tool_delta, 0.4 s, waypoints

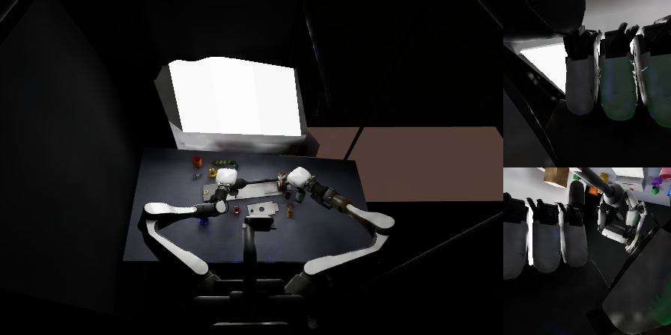R 195 1174 630, -56 82 -11, 47 21 -86, 90, tips 25 133 71, 28 16 79, 19 75 5, 35 73 -7, 50 72 -24. L -69 1204 679, 68 66 32, -11 -34 93, 51, tips 37 -117 67, 38 -40 71, 19 -76 8, 34 -74 -5, 46 -74 -24. Camera 1294, 1 84 54, 100 -1 0

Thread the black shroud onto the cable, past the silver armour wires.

R500500500500500500505t500499500i500501500 L488499512499499499454t500500500i500500500l500500500
